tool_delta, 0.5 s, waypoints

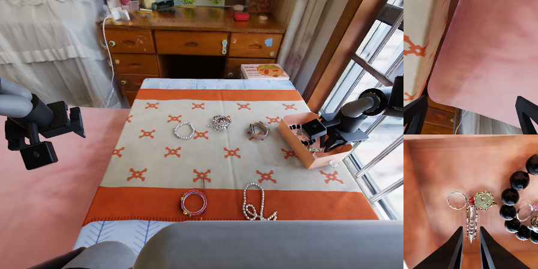R 371 416 342, -1 100 0, -18 0 98, 17. L -340 332 295, -10 97 23, -90 1 -44, 89. Base. Camera 438, 0 73 69, 100 0 0

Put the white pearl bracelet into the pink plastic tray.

R500503456499498499501 L500500500500500500500 B500500500
